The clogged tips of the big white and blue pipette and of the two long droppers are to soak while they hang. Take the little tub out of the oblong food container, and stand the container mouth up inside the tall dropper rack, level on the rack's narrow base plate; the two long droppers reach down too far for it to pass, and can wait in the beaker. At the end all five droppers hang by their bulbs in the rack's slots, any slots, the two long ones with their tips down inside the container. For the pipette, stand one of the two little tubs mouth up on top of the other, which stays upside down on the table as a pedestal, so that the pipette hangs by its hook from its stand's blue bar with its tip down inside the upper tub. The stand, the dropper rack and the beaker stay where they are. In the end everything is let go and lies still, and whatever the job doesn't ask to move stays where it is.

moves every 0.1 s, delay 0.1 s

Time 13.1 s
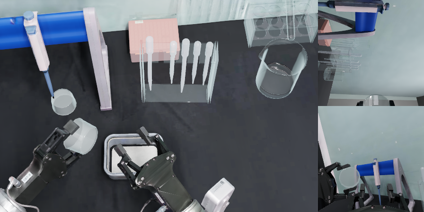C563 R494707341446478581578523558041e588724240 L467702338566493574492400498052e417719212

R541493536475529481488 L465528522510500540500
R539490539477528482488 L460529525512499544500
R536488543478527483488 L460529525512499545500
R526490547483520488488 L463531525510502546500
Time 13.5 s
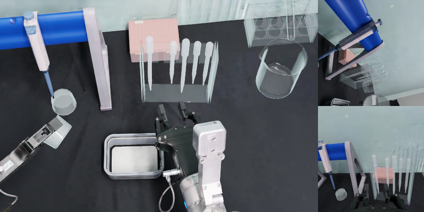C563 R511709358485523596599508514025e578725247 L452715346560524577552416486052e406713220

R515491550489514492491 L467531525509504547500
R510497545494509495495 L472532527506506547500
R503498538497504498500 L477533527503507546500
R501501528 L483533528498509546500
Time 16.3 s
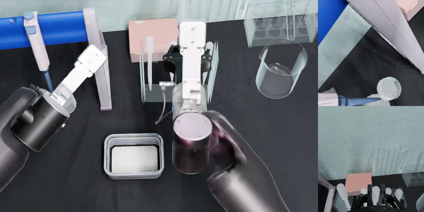C563 R515713391501534594600500499017e566716274 L443752380484579559573549453053e410690276

L508496505501500499500
R500499500500500500495 L505498503504500493500
R500499500500500500495 L502499501507500489500
R500500500500500500495 L497502497508499488500e479503482
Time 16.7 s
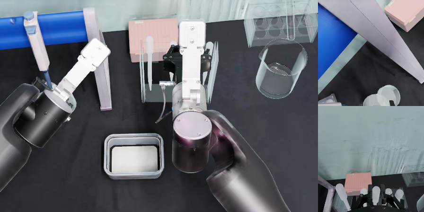C563 R515714391501534594600500499013e566715274 L445750382491576564577546456053e409691275

R499500500500500500495 L498502497508499487500e480502482
R500500500500500500495e505496504 L497502498508500488500
R500500500500500500495e505496504 L498502497508500488500
R501499500500500500495 L498503496508500487500
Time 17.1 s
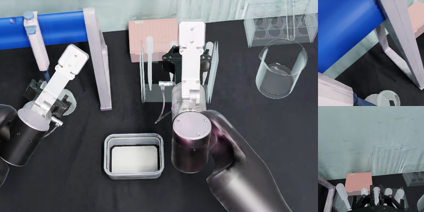C563 R515714391501534594600500499008e567715275 L445750383504567574585537462053e403693267

R499500500500500500495 L498504496508500487500
R500492500500500500495 L497505496508500487500
R500484500500500500508 L497505496508500486500
R499475500 L497505497508500486500
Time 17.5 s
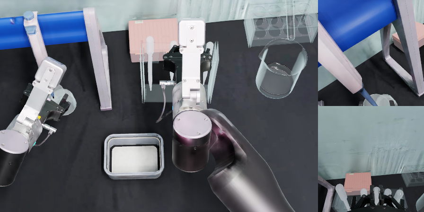C563 R515712391501534594600499499008e567714276 L445750382517554583590525466053e399696260

R498471500 L495506497507499487500
R498462500 L497507498507499488500
R499455500 L498506499507499488500
R499450500 L501507500507499488500
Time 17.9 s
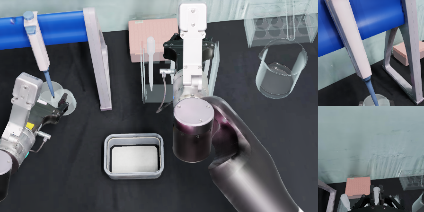C563 R515699391501535594600499499008e565711279 L444750382525539589594513468053e399699255

R498450500 L503507501506500489500
R497455493 L507508503505500490500
R497460487e492490510 L509506506505499491500
R497472478e495498502 L509508505503500494500
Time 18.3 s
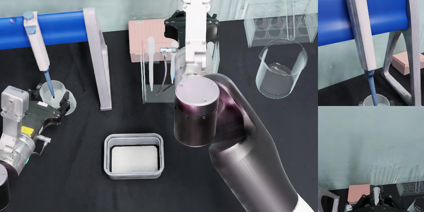C563 R515683389501535594600499499008e560708283 L447751384529526592595503469053e402703254

R498479472 L506510503
R496491472 L501506501500499499514
R496498475 L502502500500500499514
R498501486 L501501500500500500510
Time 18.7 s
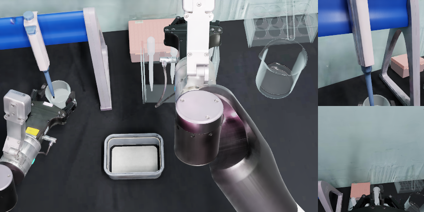C563 R515677378502534594600499499008e558709282 L448753385530525592595501469063e405705255

R498501495 L501502500
L497499490
L493496479
L489494470
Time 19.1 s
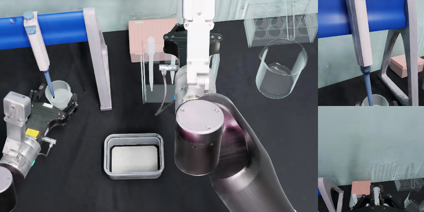C563 R515677377501534594600500499008e558710281 L447752381530524592595501469065e402704252

Re505497503 L488493466
Re506497503 L490495469
R501498500 L491496475
L495498486
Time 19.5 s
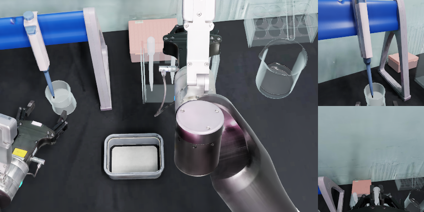C563 R515678377501534594600500499008e559710281 L443749370530525592595501469065e395701244

L498500495
hold
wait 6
R512500503 L501493497500500500495
R523501507 L501487495500500500495
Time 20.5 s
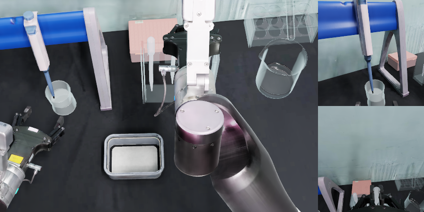C563 R515677377500534594600500500008e562709281 L443748368530525592595501469065e393699242

R542502512501499500500 L501479491500500500495
R552504515501498500500 L501475489499500500495
R564504517501499499500 L506472489500500500495
R565504517501499499500 L508471489500499501495
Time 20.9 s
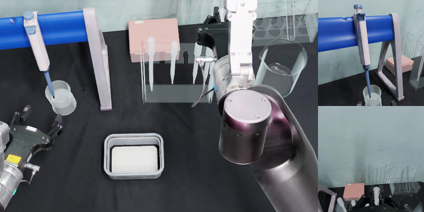C563 R533678384496532595600501504008e577708279 L444739365529525592595500470058e389695239

R567503517501499499500 L514473490499499501495
R566505518501499499500e559478482 L518473492500499500495
R561507516501500499500e552478480 L523475495500498500495
R556509513502500498500 L525476497500498500495
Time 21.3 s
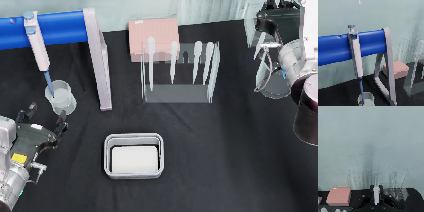C563 R556679391493530595600501507008e598703273 L450729361526526593596501473052e388693239

R540518507504499499500 L529478499500498499495
R533529503505500500500 L530480500500498499495
R518545497507500500500 L532481501500498500495
R511553492509501500500 L532481501499498500495
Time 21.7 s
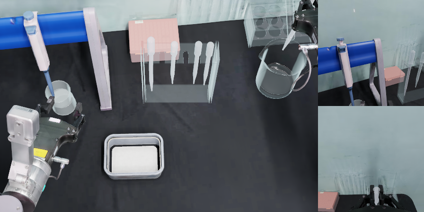C563 R569685394492518598600501508008e608701263 L460722362522527594597501477045e392697243

R502562488509500500500 L533481500500498499495
R502561488509500500500 L532481500500498499495
R501557487509500500500 L532483501500498500495
R501552487509500500500 L532482503500498500495
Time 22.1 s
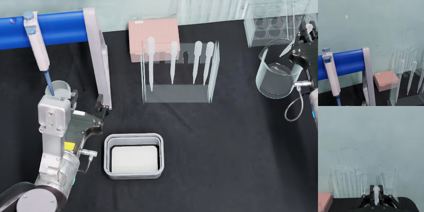C563 R569704390492501600600500508008e609707252 L472715362517528594598500482039e400702251

R500547487508500500500 L532483505500499500495
R501543488507501501500 L531484508500499499495
R501534490506500501500 L527488512499498500495e531512520
R500528493504500500500 L526490514499499500495e531509519
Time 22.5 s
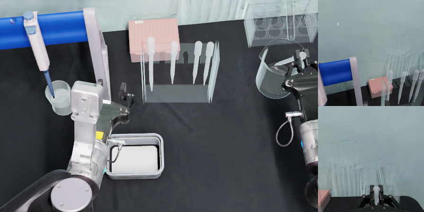C563 R569718385492488599600500508008e605712248 L483710365515529595599500484033e410707259

R501520495503501500500 L523491518500499500495
R500517495502500500500 L521492520501499500495
R500511497501500500517 L519495521500499500495
R501507499500500500517 L517497521
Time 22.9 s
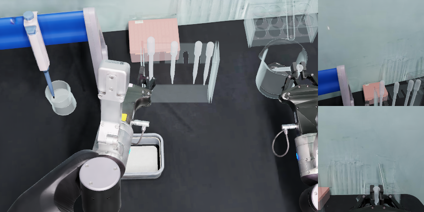C563 R570723383492483598600500508012e603714247 L491707373514529595599499486027e420708266

R500503500499500500512 L513498520
R500503500 L512499518
R501501487 L508499514
R502500475 L506499511
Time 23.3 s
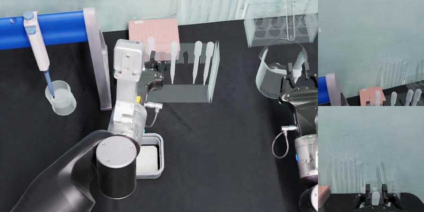C563 R570723382492484598600500508024e604714245 L496707380514529595599499486025e425707271

R502501471 L503500506
R501502473 L502500502
R500502484
R500502494
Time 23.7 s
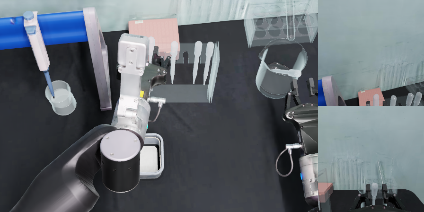C563 R571723373492484598600500508024e607712239 L496707381514529595599499486025e427706272

hold
hold
R501502499
hold
hold
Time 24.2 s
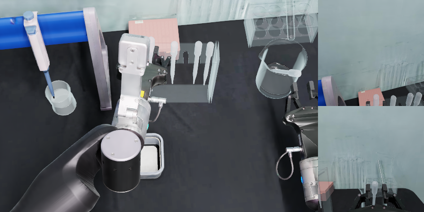C563 R571723372492484598600500508024e608712238 L496707381513529595599499486025e427706273

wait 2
L502503509500500500495
L503506517500500500495
L503508520500500501495
L503509519500499501495
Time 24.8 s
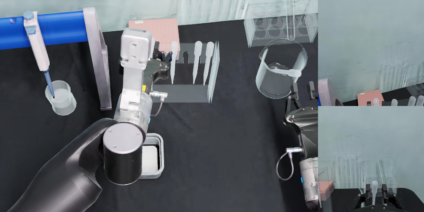C563 R571723372492484598600500508024e608712238 L497709386514529595599500486020e429705275

L503509514500499500495
L502509509
L501508506
L500508506
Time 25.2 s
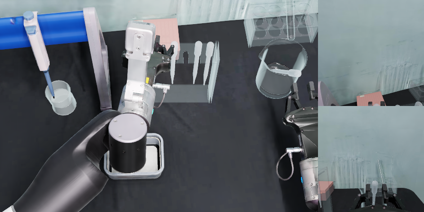C563 R571723372492484598600500508024e608712238 L498712391513529595599500486016e431704276

L501504503
L500502501
L500500500500500500495
L499500500500500500495
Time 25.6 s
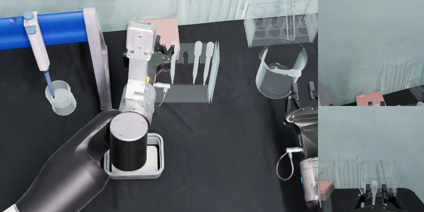C563 R571723372492484598600500508024e608712238 L498713392513529595599500486015e432704277

L499500500500500500495
L500500500500500500495
L500500500500500500495
L499500500500500500495
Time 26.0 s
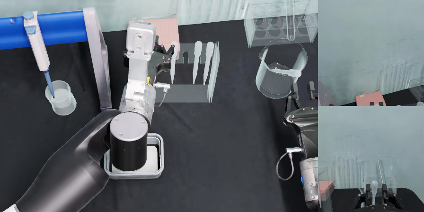C563 R571723372492484598600500508024e608712238 L498713392513529595599500486008e432704277

L499500500500500500495
L499500500500500500495
L500500500500500500495
L500500500500500500508
hold
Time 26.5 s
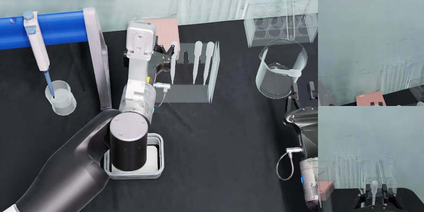C563 R571723372492484598600500508024e608712238 L498713392513529595599500486008e432704277

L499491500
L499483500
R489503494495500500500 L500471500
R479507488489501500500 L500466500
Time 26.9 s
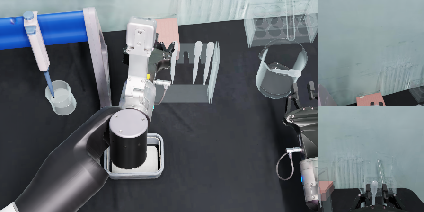C563 R570725372493487599600500507024e608712237 L498708391513530595599500486008e432703278

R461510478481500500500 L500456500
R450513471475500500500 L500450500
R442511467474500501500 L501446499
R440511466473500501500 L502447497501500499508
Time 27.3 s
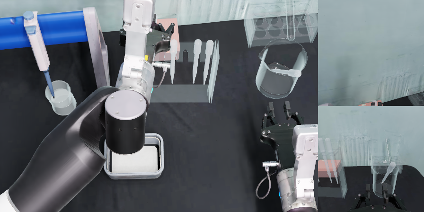C563 R555732361496522598600499504024e606713236 L498691391513530595599500487005e433699282

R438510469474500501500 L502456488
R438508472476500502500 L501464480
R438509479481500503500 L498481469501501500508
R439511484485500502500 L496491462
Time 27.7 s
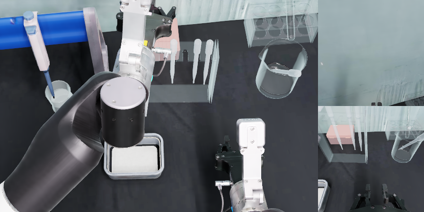C563 R533739348499555584600499502024e590722240 L498677384513529595599500487004e433698282

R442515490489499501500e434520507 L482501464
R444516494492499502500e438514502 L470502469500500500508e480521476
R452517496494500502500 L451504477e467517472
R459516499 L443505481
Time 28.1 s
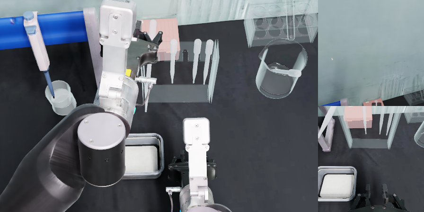C563 R513746344499565576600500502024e569728243 L488677371514529595599500485002e425703275

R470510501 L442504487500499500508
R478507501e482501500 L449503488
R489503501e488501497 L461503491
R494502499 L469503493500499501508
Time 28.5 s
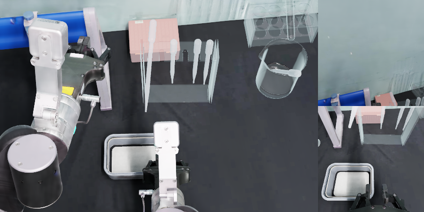C563 R504749344498565576600500502024e562729244 L469678366513528595599500486001e411704264

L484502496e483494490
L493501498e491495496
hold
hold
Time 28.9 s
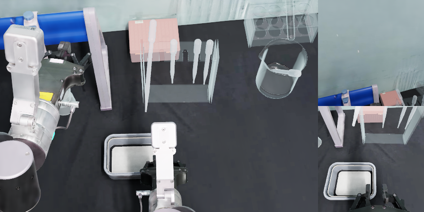C563 R504749344498565576600500502024e561729244 L465679365513529595599500486000e406702261

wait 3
R508492504
R516485508
R524472516500500505500
R528465521500500509500
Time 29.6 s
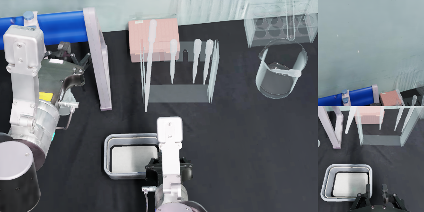C563 R508745347496567574600502504024e561729245 L465679365513529595599500486000e406702261

R524462525499501517500
R514466525498500524500
R504468526497500534500e510496515
R498470526495499540500e514495516
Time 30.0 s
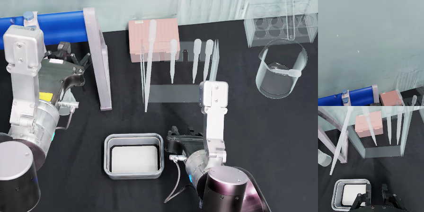C563 R511732355470565570593537505024e563728249 L465679365513529595599500486000e406702261

R500473527495500539500
R497475526495500539500
R495480522495499534500e511495511
R497483519495499529500e517495511
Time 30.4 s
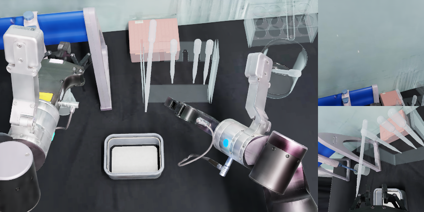C563 R507722364437545563558581501024e565726253 L465679365513529595599500486000e406702261

R497491519497500520500
R490495520498500516500
R487499516498500510500
R489501513499500504500e506495511
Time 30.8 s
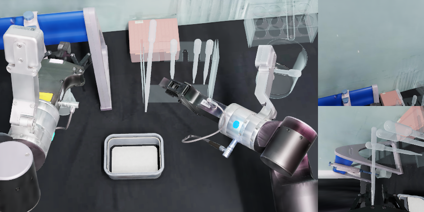C563 R504720371427532561538592497024e567725257 L465679365513529595599500486000e406702261

R493500507e510496507
R499501502
hold
hold
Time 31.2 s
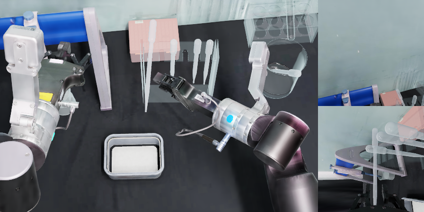C563 R503720373427532561538593497024e568723260 L465679365513529595599500486000e406702261

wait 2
R494502506500500500496
R488505512
R484506513
R485505512
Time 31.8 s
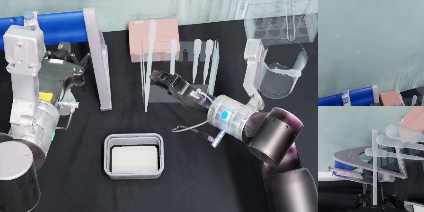C563 R499722376427532561538593497021e567722262 L465679365513529595599500486000e406702261

R488504510e504494511
R490503508e507494509
R496503504500500499495
R499501501500500500495 Le496496500
